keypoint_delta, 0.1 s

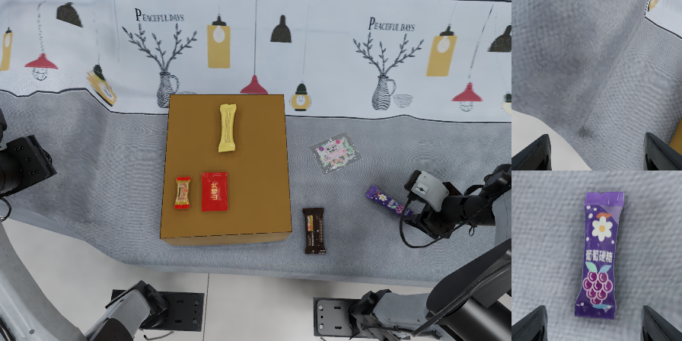R 363 743 172, -35 91 22, 56 2 83, 61. L -382 517 194, -24 87 44, 88 0 47, 60. Camera 806, 0 94 34, 100 0 0

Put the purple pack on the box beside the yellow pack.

R509502500487491516482488509 L500500500504500502496500498
